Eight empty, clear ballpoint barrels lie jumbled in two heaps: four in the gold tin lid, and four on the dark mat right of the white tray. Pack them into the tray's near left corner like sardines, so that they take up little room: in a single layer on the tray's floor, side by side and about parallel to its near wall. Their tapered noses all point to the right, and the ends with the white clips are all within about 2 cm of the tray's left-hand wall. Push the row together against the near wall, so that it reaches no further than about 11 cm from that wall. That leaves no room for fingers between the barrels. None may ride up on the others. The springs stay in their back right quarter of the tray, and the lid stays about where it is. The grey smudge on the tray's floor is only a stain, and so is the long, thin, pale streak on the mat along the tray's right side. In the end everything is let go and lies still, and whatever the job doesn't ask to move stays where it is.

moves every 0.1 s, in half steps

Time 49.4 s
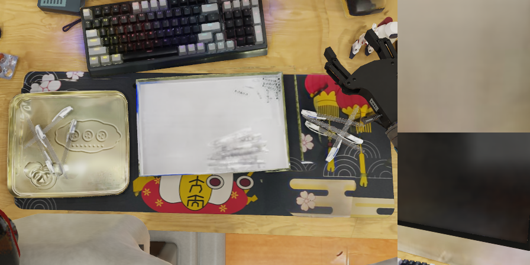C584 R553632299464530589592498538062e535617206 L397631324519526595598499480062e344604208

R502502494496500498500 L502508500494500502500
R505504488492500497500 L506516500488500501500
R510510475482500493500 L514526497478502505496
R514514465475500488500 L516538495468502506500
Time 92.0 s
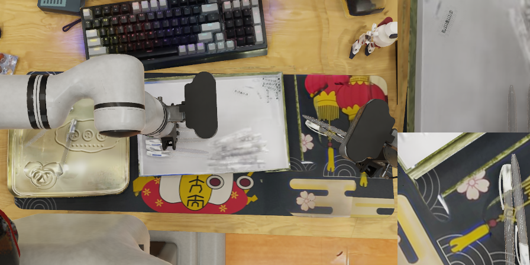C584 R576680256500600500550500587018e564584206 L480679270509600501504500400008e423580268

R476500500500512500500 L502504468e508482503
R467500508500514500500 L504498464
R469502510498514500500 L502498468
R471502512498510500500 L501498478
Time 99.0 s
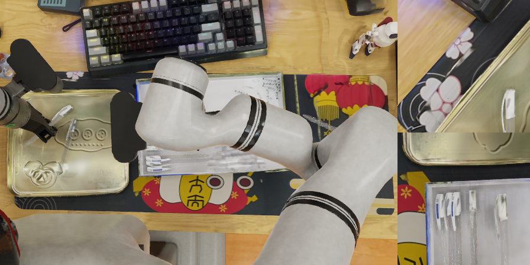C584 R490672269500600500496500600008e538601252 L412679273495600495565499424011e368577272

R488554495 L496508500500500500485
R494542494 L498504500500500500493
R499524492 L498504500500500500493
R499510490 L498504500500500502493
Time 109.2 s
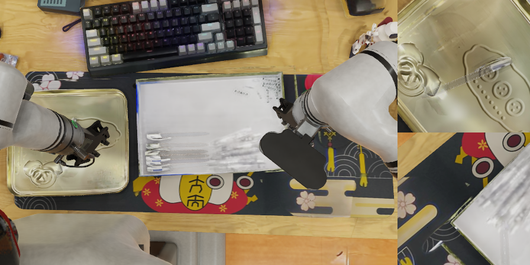C584 R537666271500600500421500561007e565582226 L442668261502600495562503578022e392569278

R502500500500438498493e500496502 L446502493498520504505
R500500500500418500493e502496502 L439500488496528502505
R500500500500438500493 L444500490496520502500
R500500500500450500493 L456500493498514502500
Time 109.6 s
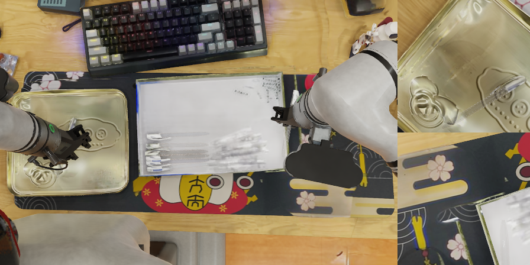C584 R537666271500600500401500517007e565580226 L433668260500600494574504567026e384568278

R500500500500448500493 L461502489498516502500
R502500498500454500493 L461502489498514502500
R502500498500464500493 L468500492498512502500
R500500498498470500493 L472500492498510502500e476506494
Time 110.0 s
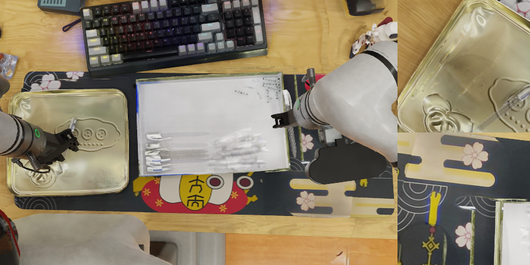C584 R537666271500600500401500485007e566578227 L427668259499600494581504558026e380567277

R500500500498482500493 L480500493498506502500e480510495
R500500500500472500493 L480502493496504502500
R500500498500458500493 L482500493496506502500
R500500498500454500493 L481500491498506502500
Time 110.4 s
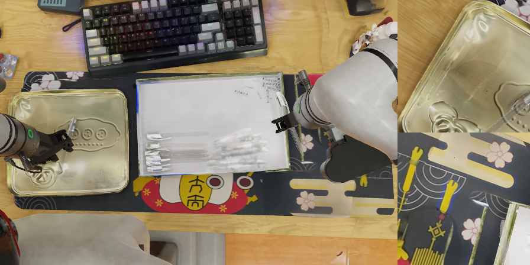C584 R537666271500600500408500461007e566577227 L424668258498600493584505554026e376568276

R500500500500452500493 L481500491498506500500
R500500500500462498493 L482500493498504500500
R500500500500436498493 L488500495496548498500
R500500500500402500493 L494502494496594494500
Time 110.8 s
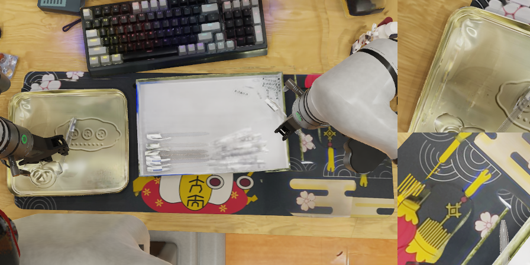C584 R537666271500600500435500424008e566575228 L422668258499600492596504529026e375567276

R502500500500440500493e500500498 L496500496496606494500e502502500
R502500500500488500493e498508496 L496500496496606494500e500506500
L497502492496558496500
L494500494498512500500
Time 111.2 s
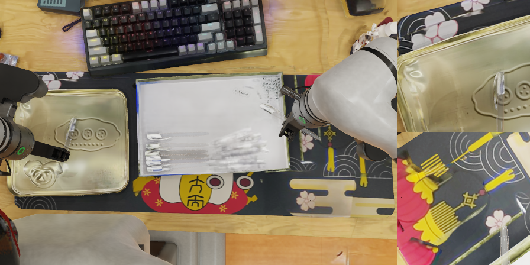C584 R537666272500600500448500414008e566575228 L422668258499600493596499473026e375568276

L494500494
L494500494
L494500494
L494500494
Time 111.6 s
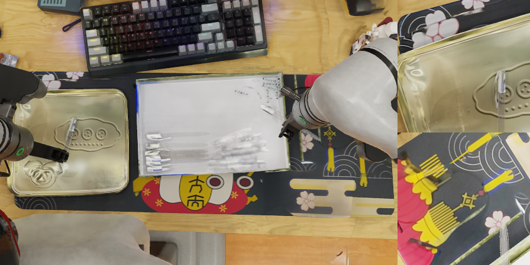C584 R537666271500600500448500415008e566575228 L421668258498600492596500473026e375568276

L498500496
hold
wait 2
R480500501500492500493 L501512510
R458500503500486500493 L503522522
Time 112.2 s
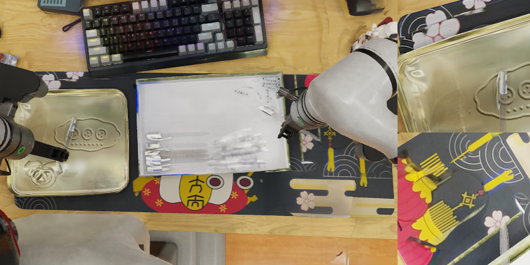C584 R535666271500600500451500413008e565576230 L421669259498600492596500473026e375568276

R435500506500480500493 L505528520
R427498507500476500493 L503532512
R421498509502474502493 L503532508502500500500
R447498509502482500493 L504522506e494534494
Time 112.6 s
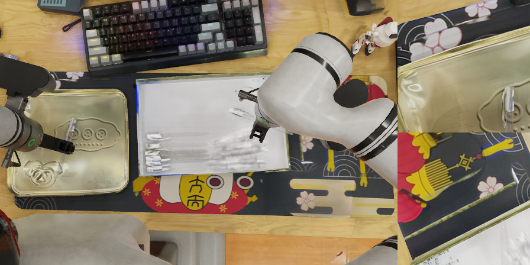C584 R523666272500600500463500407008e562579237 L422675262498600493596500473026e376571276

R447500507500484500493 L504516500e493532492
R437500506500480500493 L498518496
R419500507502474502493 L498518496
R446498505500482500493 L500512500
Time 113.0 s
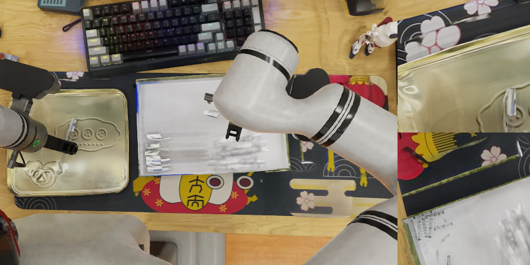C584 R510667273500600500477500403008e555583247 L422678262498600493596500474026e375577275

R443498506500482500493 L500508500
R435500506500478500493 L500506500e492518494
R419500507500474502493 L500506498e491520491
R448498505500482500493 L500506498
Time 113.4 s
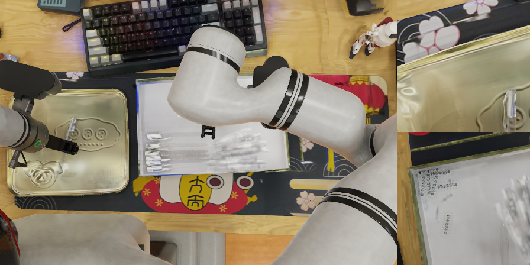C584 R497667274500600499491499400008e546586256 L422679262498600493596500473026e375579274

R446498505502484500493 L498504498
R438500504500484500493e444518537 L498506498
R426500505500482502493e438518536 L498506498
R440518502500488500493 L498506498498502500473
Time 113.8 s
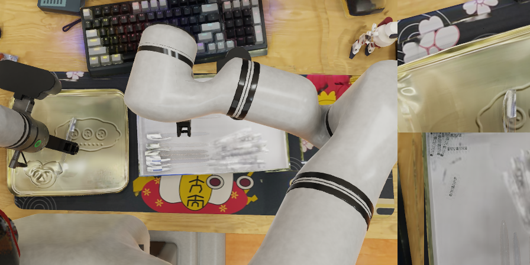C584 R486667275500600499501499400008e537589262 L422679262498600493596500473021e375579274

R450536501502492500493 L498508498498502500473
R466550498 L494506500500498500485e494514494
R482558497 L498504500500498500492e494514494
R497544488 L498504498500500500492
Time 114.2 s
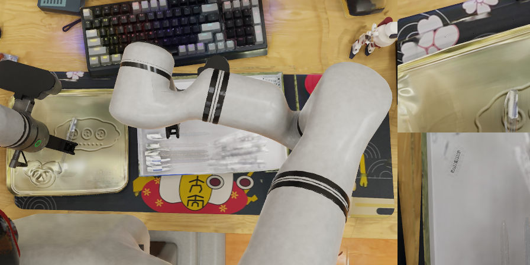C584 R481676275500600501504501400008e532593262 L422679262499600493596500473008e374581273

R497526482 L498504498500500500492
R497510482 L498488498
R499504484 L498474498
R501502490 L500450502500498502492
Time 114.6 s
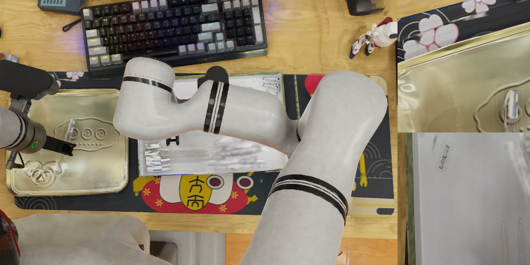C584 R480679272500600500504500400008e532596260 L422676261499600493596499474008e373579273

R502502496 L500434504
L498446504500498502492
R500498498498500500514 L500470506500486502492
R500498498498500500511 L508484504500474500492
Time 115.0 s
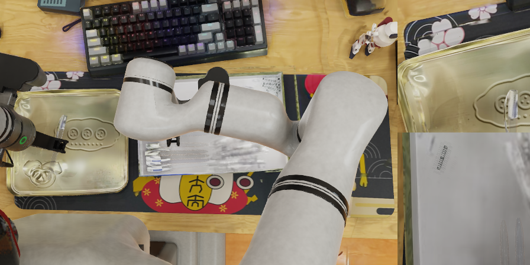C584 R481679272500600500504500400009e532596260 L423667261498600492598500478008e374573275

R500498500500500500508 L514492505502468500492
R498496502 L512498507502464500492
R500484502 L514500505502464500492e502516496
R500474500 L514500505500464500492
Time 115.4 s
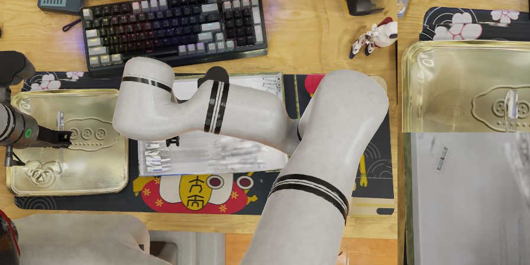C584 R480678271500600500504500400018e532595261 L426666263500600493600500508008e374575275

R510454501 L514502503500466500492
R518436499 L514502505500466500492
R518454503 L510502503500480500492
R538478502 L508502503500482500492
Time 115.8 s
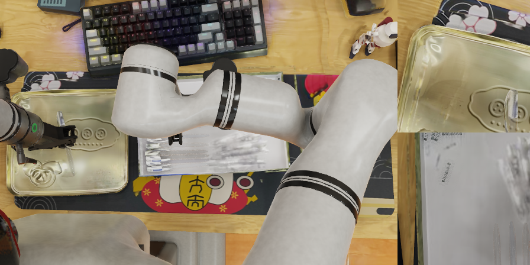C584 R483668272499600500504500400018e536590262 L428666263502600493596500527008e375576275

R560486500 L508500503500478500492
R570486498 L510500503500478498492
R570488498 L510500503500478498492
R572492499 L510502503500476500492
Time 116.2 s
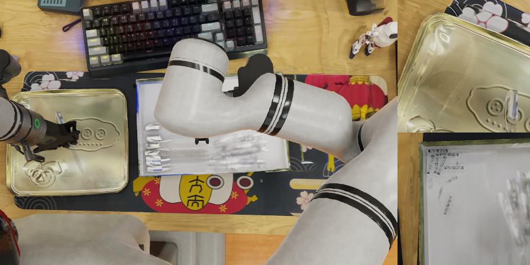C584 R496666272500600500505500400018e546586256 L430666264503600494590500543008e375577274

R578494497 L510502503500476500492
R548496497 L506500502500486500492
R548494497e528492468 L506500502500486500492
R556492500e537486456 L508502503500480500492
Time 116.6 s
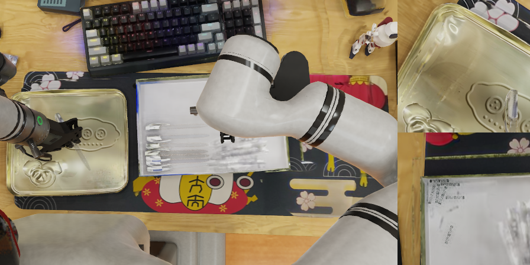C584 R506665272499600501505501400018e554583249 L431666264504600494585500553008e376578274

R578494495 L510502503500476500492
R548496497 L506500502500486500492
R548496497 L506500502500486500492
R556492498 L508500504500480498492
